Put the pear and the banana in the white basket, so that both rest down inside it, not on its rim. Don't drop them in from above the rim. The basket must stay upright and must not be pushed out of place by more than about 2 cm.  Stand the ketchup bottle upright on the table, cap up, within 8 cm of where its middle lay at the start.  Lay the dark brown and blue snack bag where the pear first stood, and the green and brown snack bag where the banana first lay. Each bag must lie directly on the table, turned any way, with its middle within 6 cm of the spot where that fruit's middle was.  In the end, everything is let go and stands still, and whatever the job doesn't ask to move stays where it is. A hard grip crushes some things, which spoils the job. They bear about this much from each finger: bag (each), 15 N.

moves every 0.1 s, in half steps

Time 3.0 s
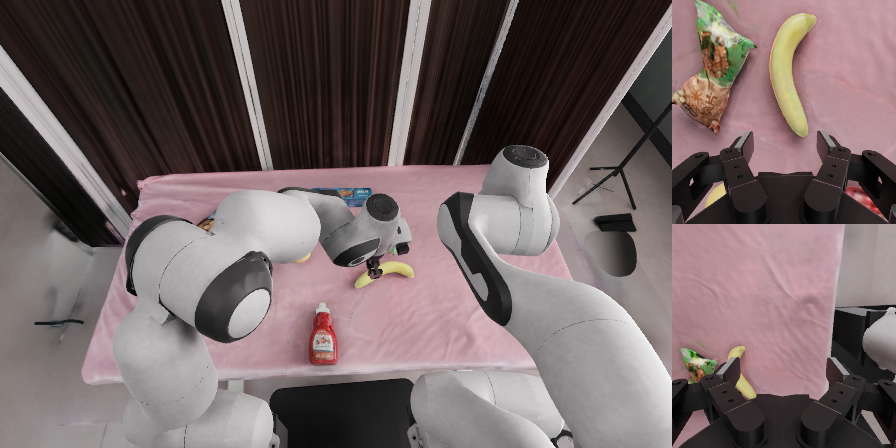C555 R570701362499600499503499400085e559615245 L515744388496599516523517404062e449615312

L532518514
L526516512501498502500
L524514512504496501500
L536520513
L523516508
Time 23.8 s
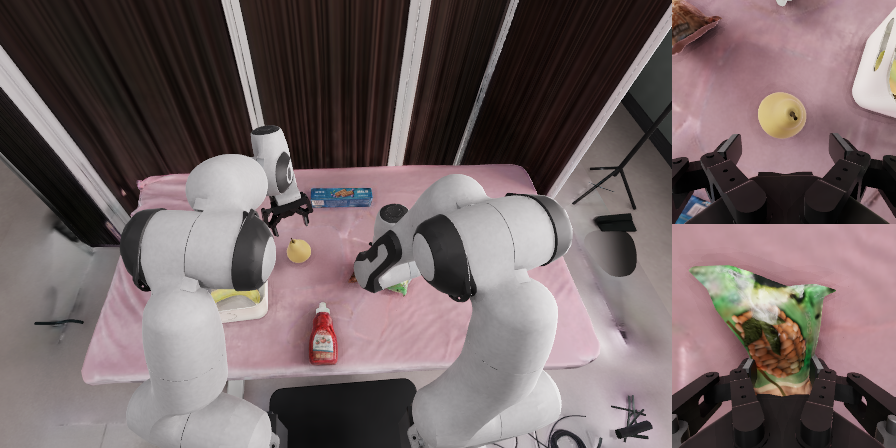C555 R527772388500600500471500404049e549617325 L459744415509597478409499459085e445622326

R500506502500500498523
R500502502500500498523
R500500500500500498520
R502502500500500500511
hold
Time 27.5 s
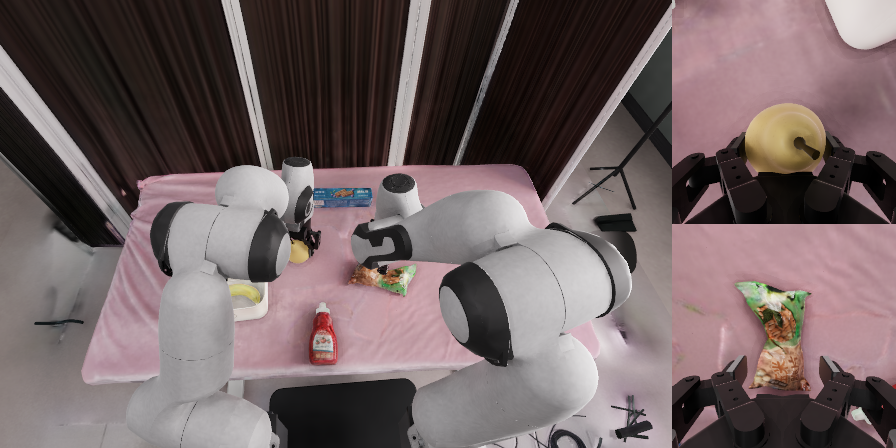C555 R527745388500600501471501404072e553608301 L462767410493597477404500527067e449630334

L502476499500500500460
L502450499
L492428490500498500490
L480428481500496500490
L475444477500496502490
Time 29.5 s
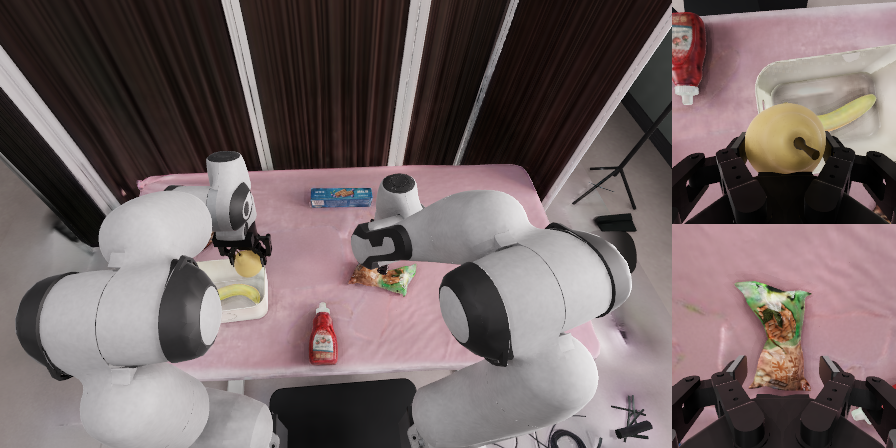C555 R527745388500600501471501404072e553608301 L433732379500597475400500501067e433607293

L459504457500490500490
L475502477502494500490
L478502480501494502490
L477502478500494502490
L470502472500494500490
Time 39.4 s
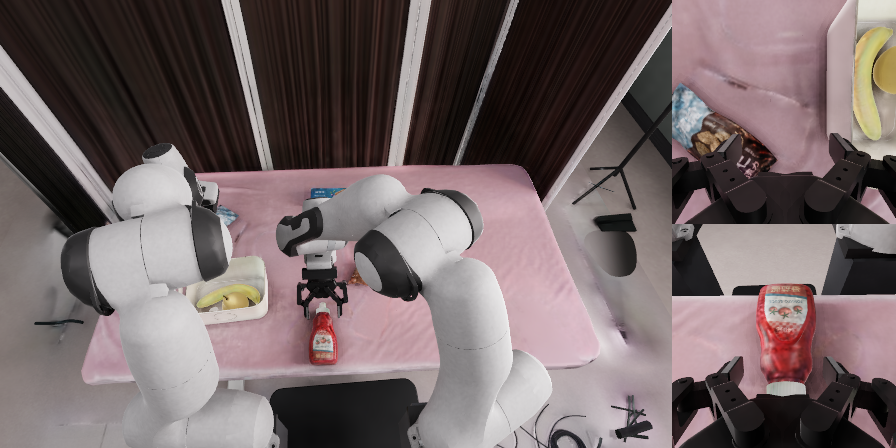C555 R483767353504571429400502496078e527631334 L395745411508599492512491401085e429619322

R498532483 L482516539501464504500
R497526487 L482516539501464504500
R501512496500502502460 L485516537501464504500
R500504500500502502460 L485516537501464504500
R498498500500502502460e488500491 L483518537503464505500
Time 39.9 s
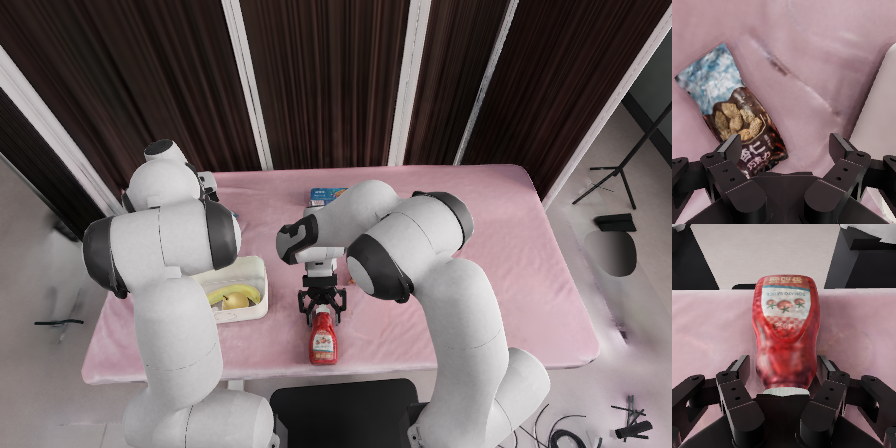C555 R483772351504571429400502496062e524633334 L390749420505600496545494411085e430625330

R496498499500502502460e486500488 L481518537503466505500
R499500498500500500460 L483516537501466504500
R499502496500500500460 L485516537501464504500
R502492499504494507460 L483518537501464504500
R502484499507486514460 L481518537501464504500
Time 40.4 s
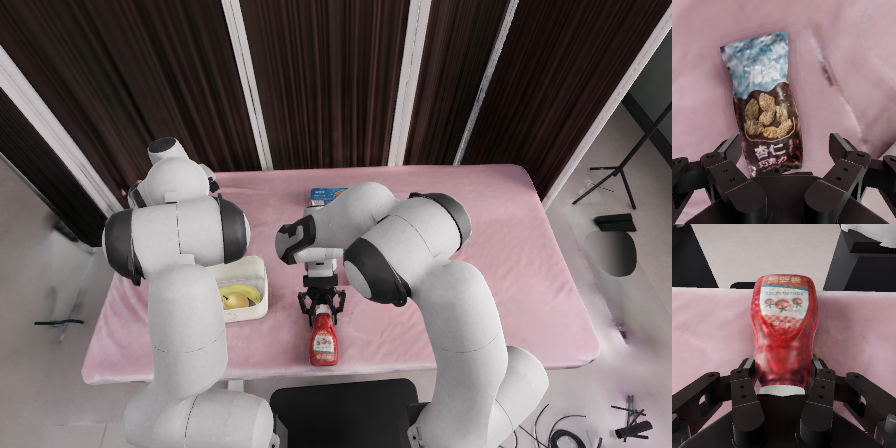C555 R482771351503572431400498493048e523632332 L386754430501600499573498431085e431632338

R501470496512480519460 L484514531501472502500
R499462494513478524490 L490510526500478502500
R499462494513478524490 L497504512500486500500
R502466492513478524490 L499500504
R501472494512476526490
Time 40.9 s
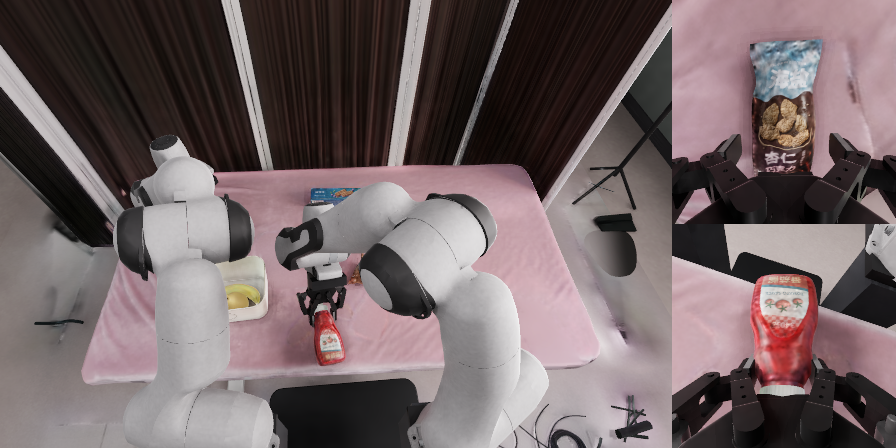C555 R482763350501580441407479470048e529623323 L384756434499600499581500442085e432636341

R499474494512476526490
R499474494513478524490
R497476495512478526490
R498476493512478526490
R499474494510478525490
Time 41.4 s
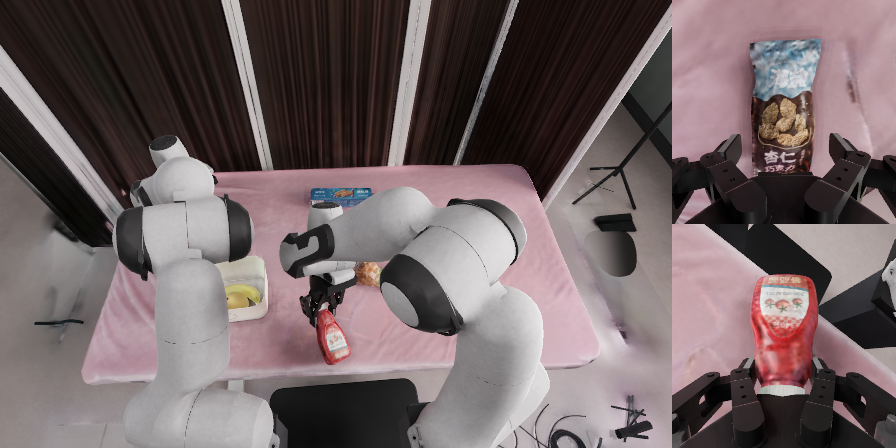C555 R482758349495587450424464446048e535616315 L384756434500600499581500442085e432636341

R498474493512478526490
R496474493512478526490
R498474493512478526490
R498474493510478525490
R497474495512478528490
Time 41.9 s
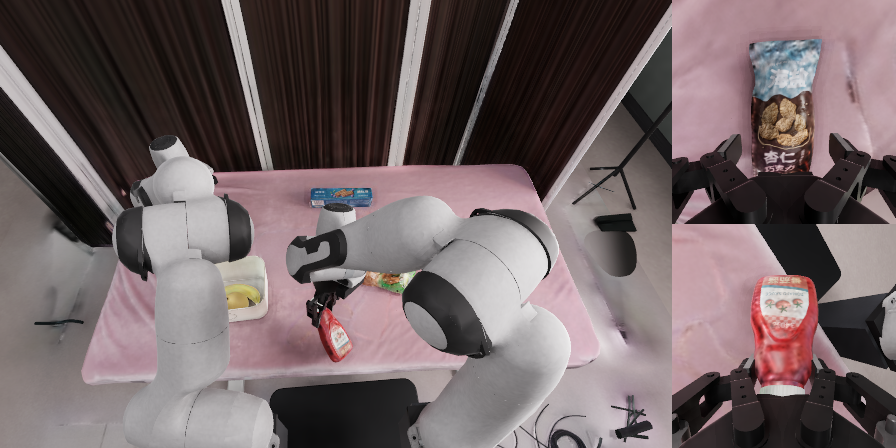C555 R482752348485590459447457427048e541611307 L384756434500600499581500442085e432636341

R496476493512476528490
R496476491512478526490
R496476493512478526490
R495478495512478528490
R496480493512478528490
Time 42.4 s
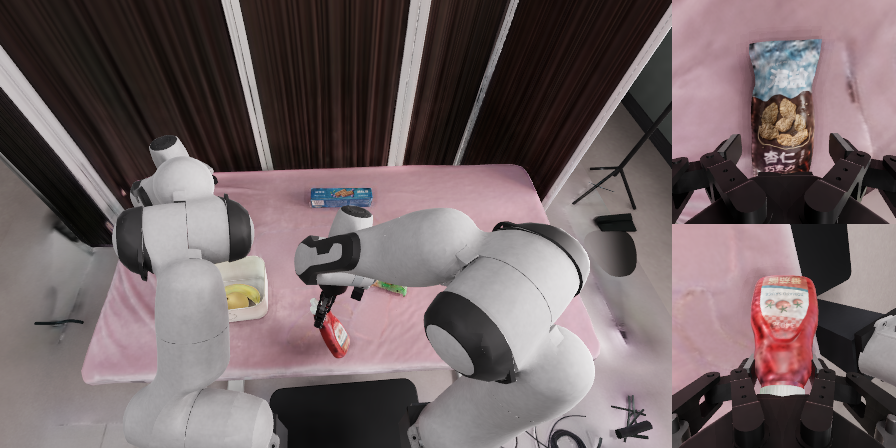C555 R482747347472589465476458412048e546608299 L384756434500600499581500442085e432636341

R495482495512478528490
R495480495512478526490
R495482495512476528490
R495482497512476528490
R495486495512478528490
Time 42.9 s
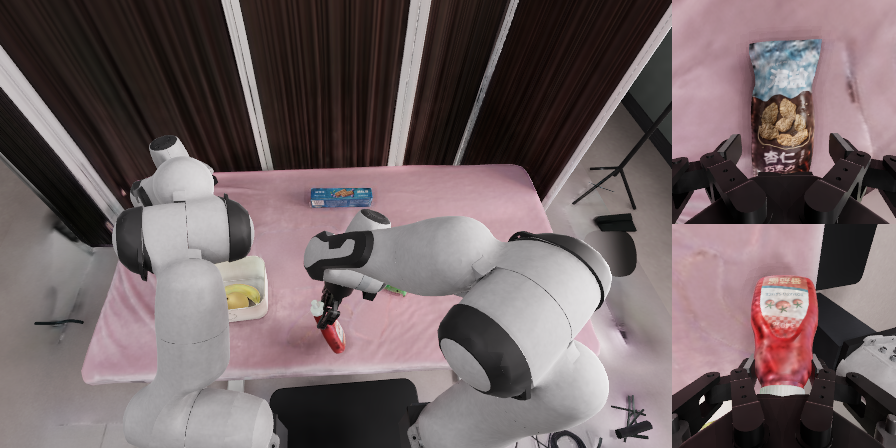C555 R482744346460586467507467406048e549607295 L384756434500600499581500442085e431636341

R493486494512478528490
R494488492512478528490
R493488494510478527490
R493490494510478527490
R493492496511476530490
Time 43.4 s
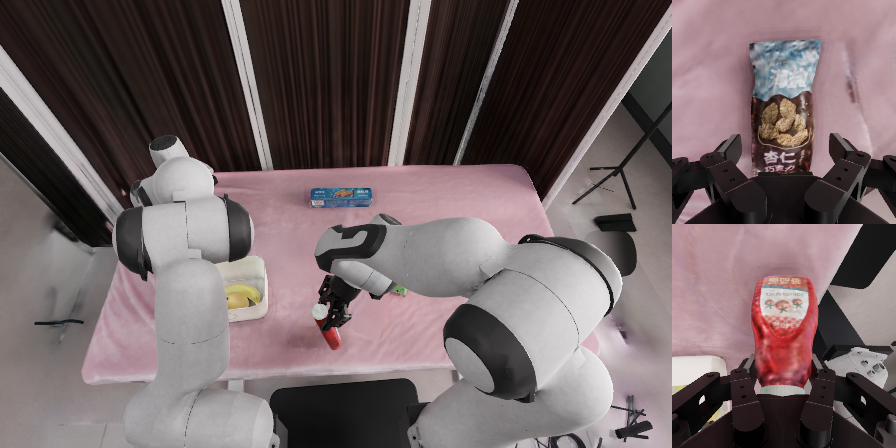C555 R482743344449579466534483408048e551607294 L384756434500600499581500442085e431636341

R493494496512476528490
R493496496512478528490
R492496498509482523490
R494496499507486520490
R494494501503492513490
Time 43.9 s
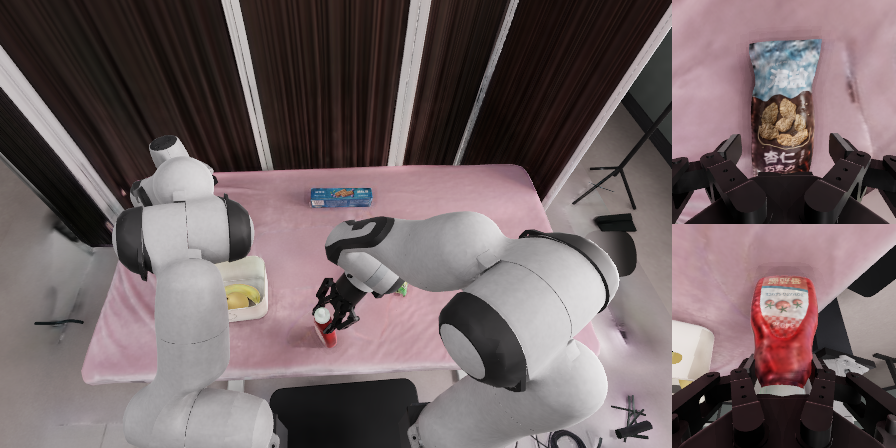C555 R482743343441572463552499415048e550607297 L384756434500600499581500442085e431636341

R491492504501500506490
R491492502
R491492502
R493492502
R493492502
R496494501
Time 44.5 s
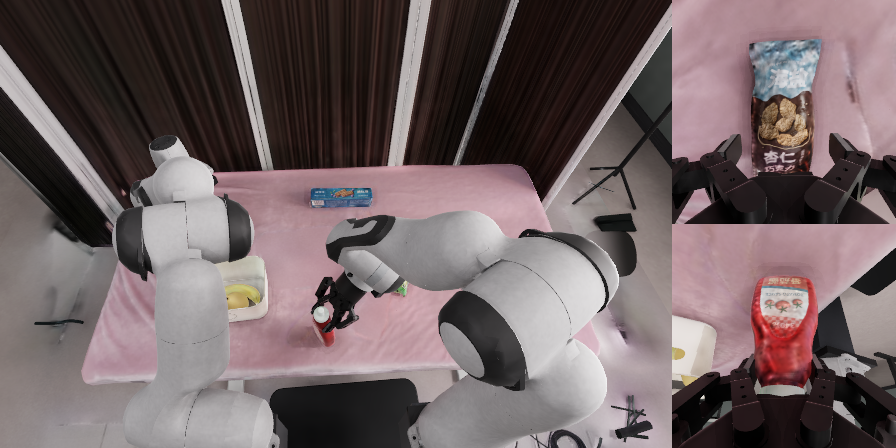C555 R481743343440571464552500415048e550607297 L384756434500600499581500442085e431636341

R498496500
hold
hold
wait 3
R498506500
R498512500
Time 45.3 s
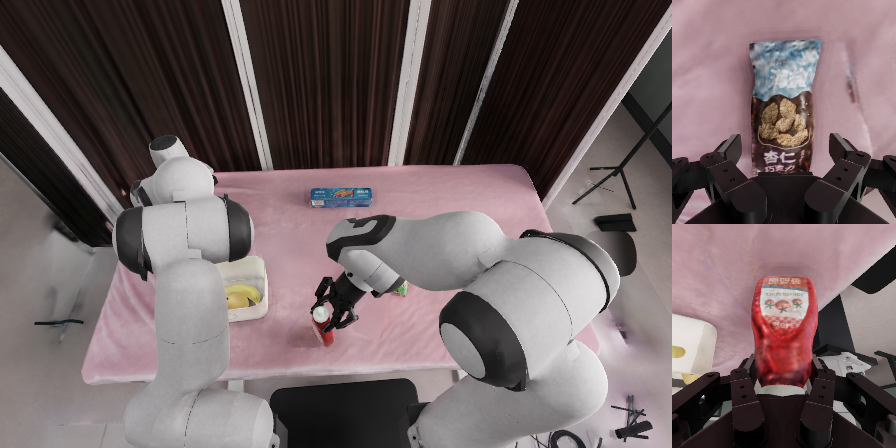C555 R481743343440571464552500414048e550607297 L384756434500600499581500442085e431636341

R498518500500500502490
R498520501
R497512503
R499504504
R500500502500500500530
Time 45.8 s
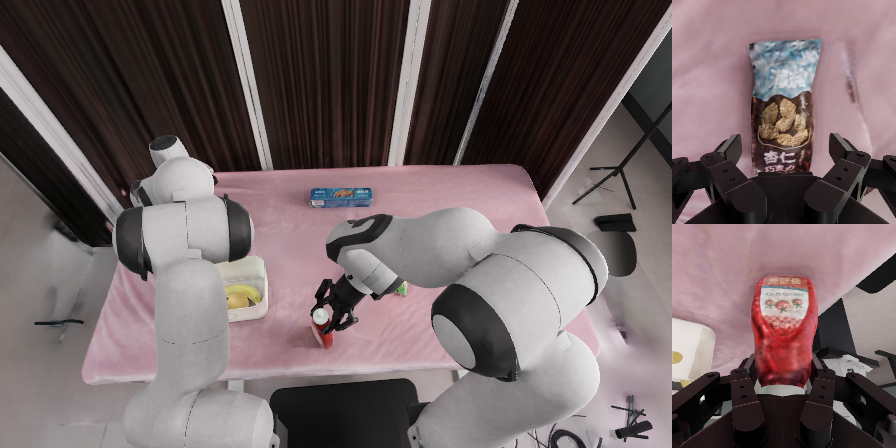C555 R480745343439570463552500414048e549608299 L384756434500600499581500442085e431636341

R500502500500500500530
R500502500500500500530
R502502500500500500523
R502504500500498500514
R502504500500498500506
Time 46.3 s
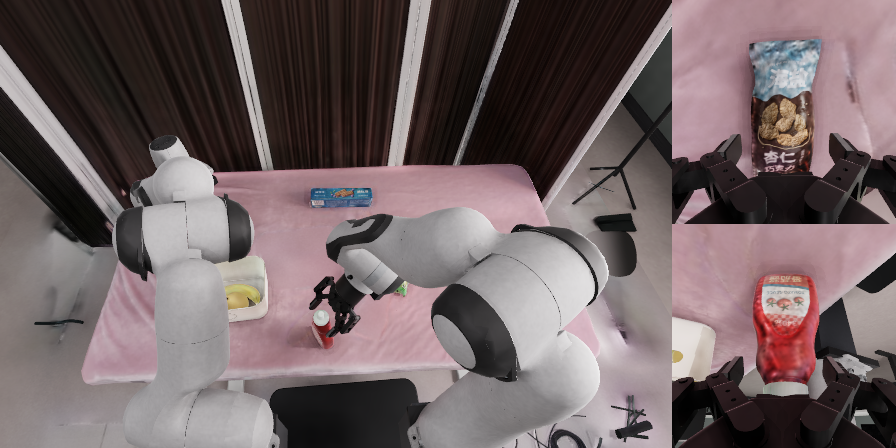C555 R480745343439570463552500414078e549608299 L384756434500600499581500442085e431636341

hold
hold
hold
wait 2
R509474506 L500522500500504500500
R518446512 L500544500500508500500
